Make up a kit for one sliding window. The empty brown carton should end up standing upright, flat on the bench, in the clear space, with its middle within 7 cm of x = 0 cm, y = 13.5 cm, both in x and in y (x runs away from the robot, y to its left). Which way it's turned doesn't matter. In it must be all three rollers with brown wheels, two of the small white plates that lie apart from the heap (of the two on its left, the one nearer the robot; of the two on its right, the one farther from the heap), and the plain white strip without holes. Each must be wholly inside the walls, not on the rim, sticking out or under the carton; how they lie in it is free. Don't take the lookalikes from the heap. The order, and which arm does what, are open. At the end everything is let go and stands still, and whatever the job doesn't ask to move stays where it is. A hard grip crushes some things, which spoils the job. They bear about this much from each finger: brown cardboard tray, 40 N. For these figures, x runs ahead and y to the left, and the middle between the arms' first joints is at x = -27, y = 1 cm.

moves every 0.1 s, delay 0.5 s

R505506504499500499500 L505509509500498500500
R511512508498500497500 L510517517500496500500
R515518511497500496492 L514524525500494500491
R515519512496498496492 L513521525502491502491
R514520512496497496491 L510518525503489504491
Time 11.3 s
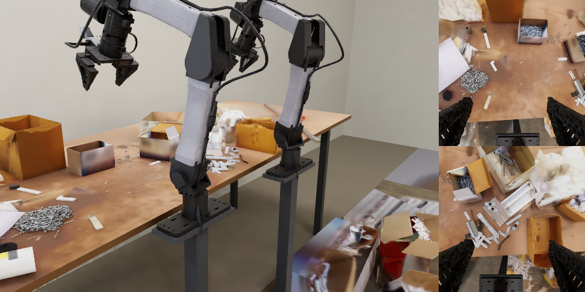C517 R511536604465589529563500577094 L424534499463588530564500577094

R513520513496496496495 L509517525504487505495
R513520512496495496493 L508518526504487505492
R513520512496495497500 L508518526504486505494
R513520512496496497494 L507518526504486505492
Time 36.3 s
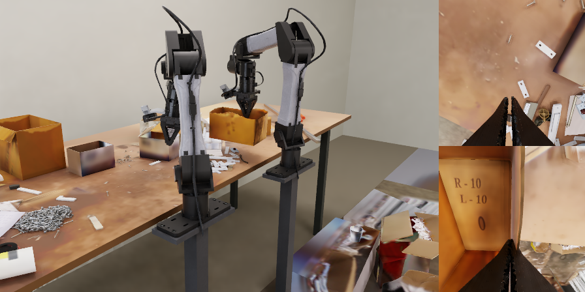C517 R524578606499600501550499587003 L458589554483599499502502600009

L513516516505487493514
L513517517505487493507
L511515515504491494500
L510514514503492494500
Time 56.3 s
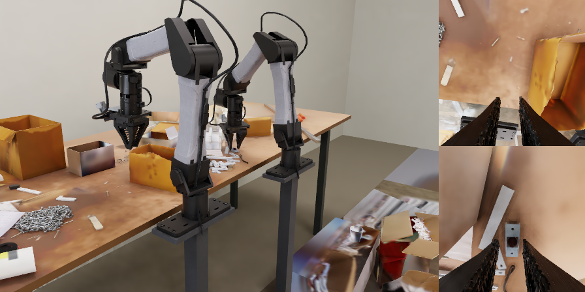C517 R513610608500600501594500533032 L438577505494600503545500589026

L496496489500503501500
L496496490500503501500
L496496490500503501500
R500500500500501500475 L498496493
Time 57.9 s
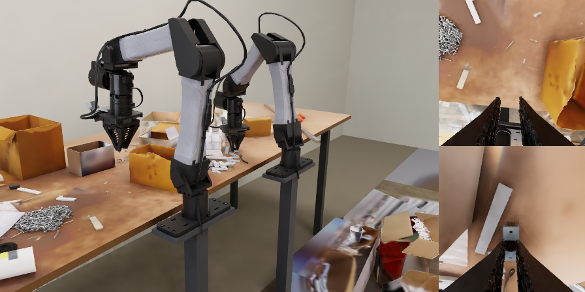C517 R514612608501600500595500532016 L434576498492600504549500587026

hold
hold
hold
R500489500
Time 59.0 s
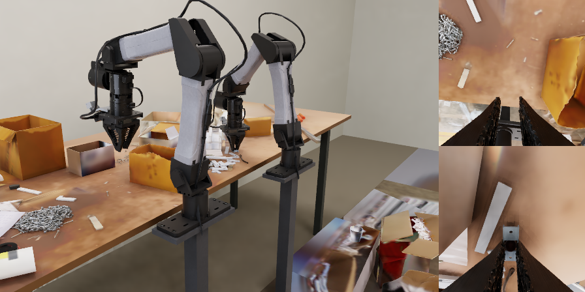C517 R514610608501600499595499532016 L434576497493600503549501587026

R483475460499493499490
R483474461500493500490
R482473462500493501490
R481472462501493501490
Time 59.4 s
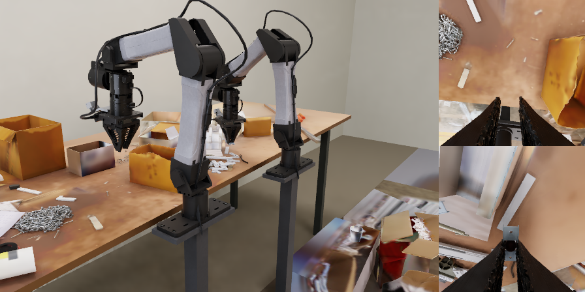C517 R507601600500600500590500543016 L434576497493600503549501587026

R481472462501493501490
R482472462501494501490
R483473463500494501490
R483473463500494501490
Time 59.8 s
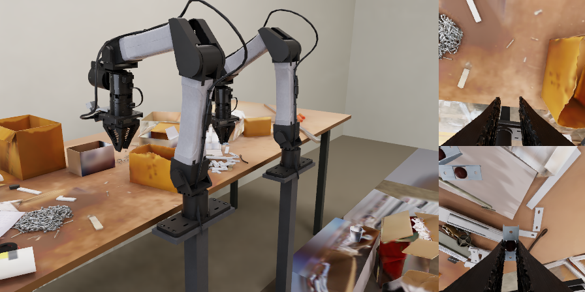C517 R501598587502600499586499552016 L434576497493600503549501587026

R483473463500494501490
R484475462500493500490
R485477461500494499490
R486480462499494497490
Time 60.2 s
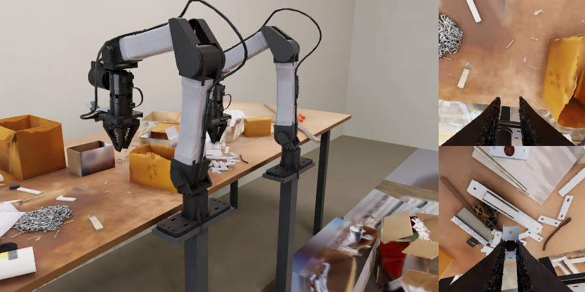C517 R494594575501600499580499560016 L434576497493600503549501587026

R487483462499494497490
R487484462500494497490
R487485461500493497490
R486485461500493497490
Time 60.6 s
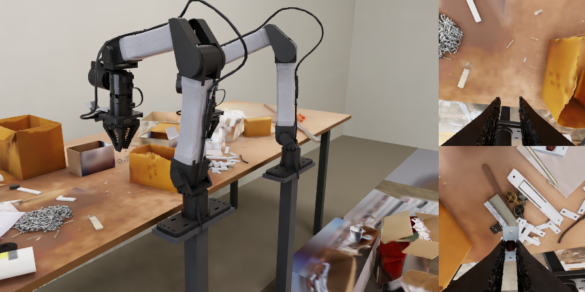C517 R486587564498600500574502567016 L434576497493600503549501587026

R486487462500493497490
R487489463500492497490
R487492462500492497490
R487494462500492498490
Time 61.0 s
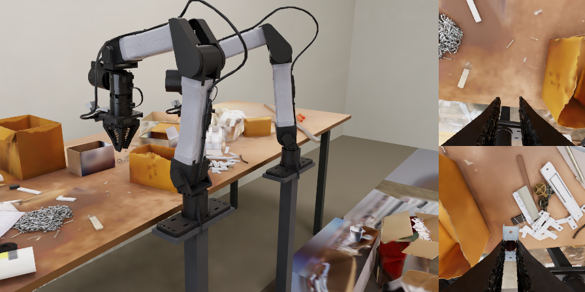C517 R480584551498600500568502573016 L434576497493600503549501587026

R488501463500491498490
R489507465500490498490
R493518474501490498490
R494527481500490499490
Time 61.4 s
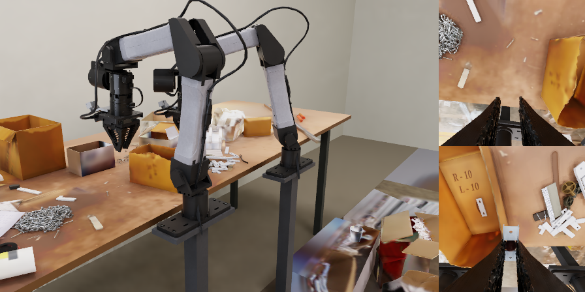C517 R473583541498600499563502578016 L434576497493600503549501587026

R495530489500492501490
R497532494500494501490
R497528494500495501490
R496517494499495502490
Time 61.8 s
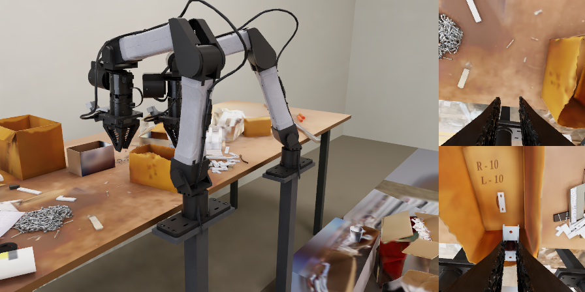C517 R468587529501600500554500584016 L434576497493600503549501587026

R495513494499495503490
R497512494499495502490
R498513494500495501490
R499513494500495501490
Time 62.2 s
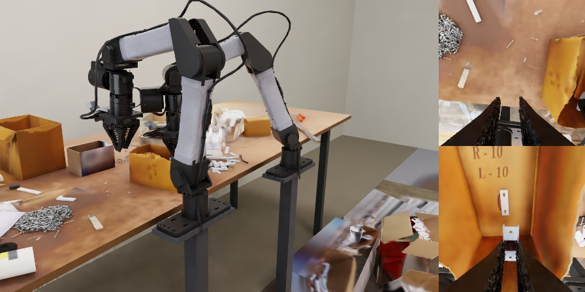C517 R468596528503600500552498585016 L434576497493600503549501587026

R500512495500495500490
R501511495500495500490
R500510495500495500490
R501510495500495500490
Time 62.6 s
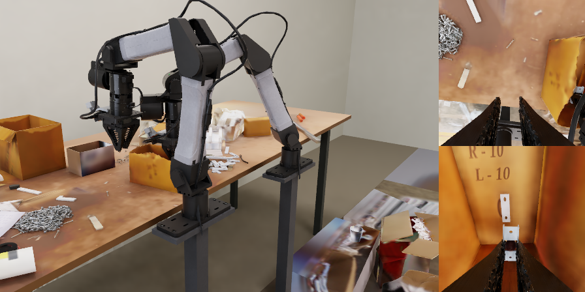C517 R467600527501600500552500585016 L434576497493600503549501587026

R501508495500495500490
R501505495500495500490
R501503495500495500490
R502502495500495500490
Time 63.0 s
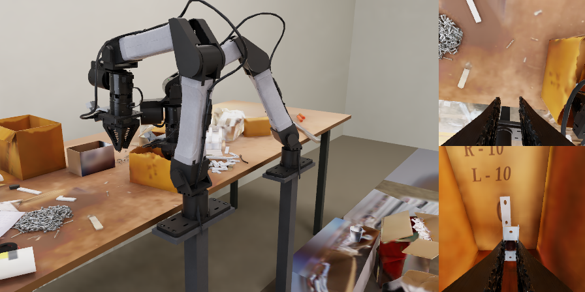C517 R467604527501600500552500585016 L434576497493600503549501587026

R502502495500495500514
R503502495500495500512
R502501496500496500509
R501500498
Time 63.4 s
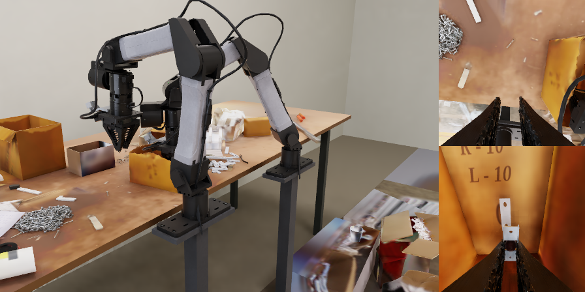C517 R467605527500600500552500585016 L434576497493600503549501587026

hold
hold
hold
hold
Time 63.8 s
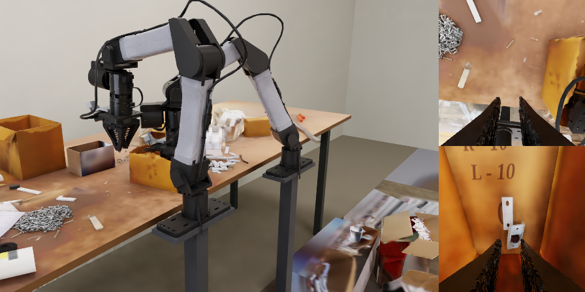C517 R467606526500600500549500587027 L434576497493600503549501587026

hold
hold
R500481500
R500462500
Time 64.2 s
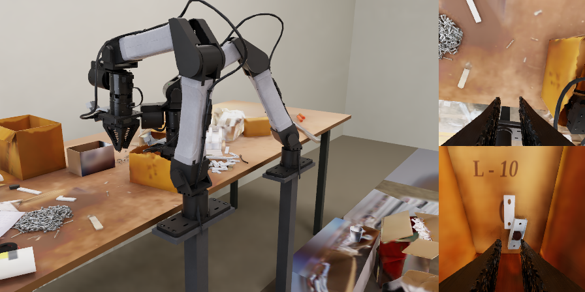C517 R467606526501600500548500588027 L434576497493600503549501587026

R502441504501504501507
R505425508501507502507
R516431519502510502500
R524442530503512501500
R531463540504513500500
R533479547505514499500
R535491549506513499500
R532495547506512500500
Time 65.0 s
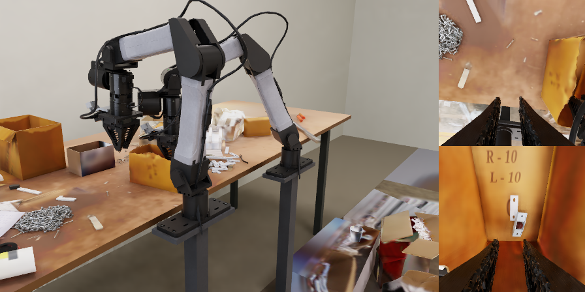C517 R466591525497600499549502587033 L434576497493600503549501587026

R528497545505510502500
R523498544505509504500
R519500544505507506500
R517502543505506507500
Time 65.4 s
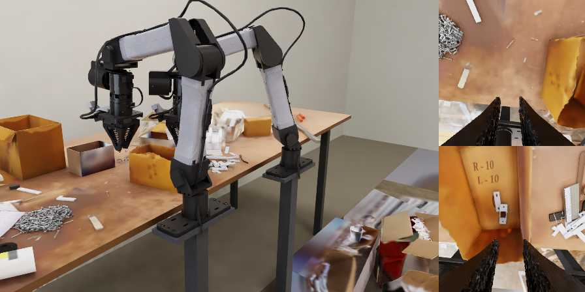C517 R474584536498600500558501581033 L434576497493600503549501587026

R516504543505505507500
R515505542505505507500
R515506542506505507500
R515506542506505507500
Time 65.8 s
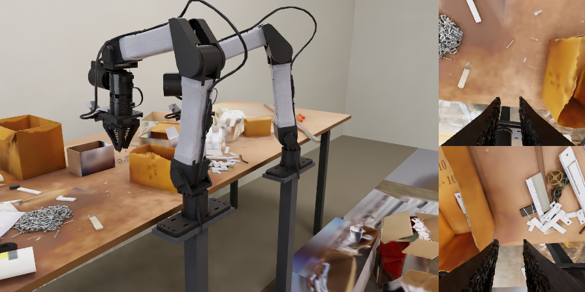C517 R484587549501600502567498574033 L434576497493600503549501587026

R515506543506505507500
R514506543507505507500
R515506543507505506500
R515506542507504506500
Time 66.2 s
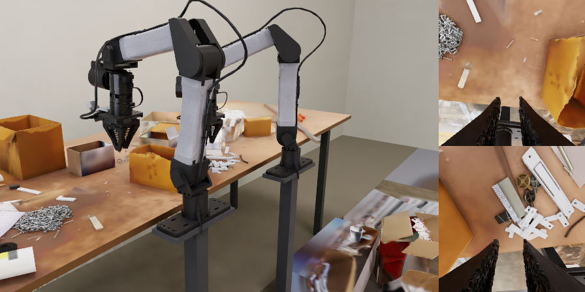C517 R491591561499600503572498569033 L434576497493600503549501587026

R516506543507504506500
R516507544507504506500
R509502532507502506500
R507501529507501505500
